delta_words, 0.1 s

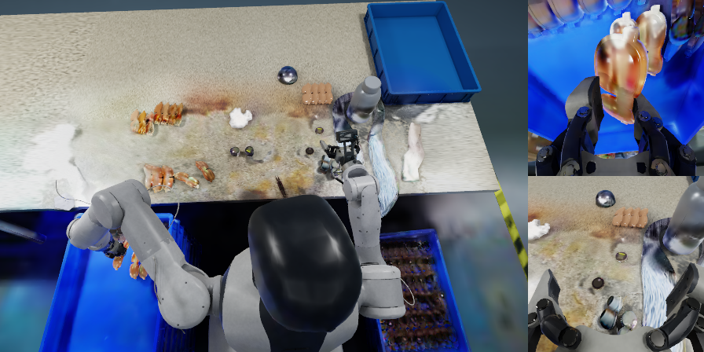R 266 995 607, -18 24 95, 98 3 18, 126. L -574 1200 214, 2 100 -9, 98 -4 -20, 29. Camera 1202, -1 91 41, 100 1 0

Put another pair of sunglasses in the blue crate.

L left 15 down 29 near 15 tipaway 3 ccw 7 tipleft 1 close 6
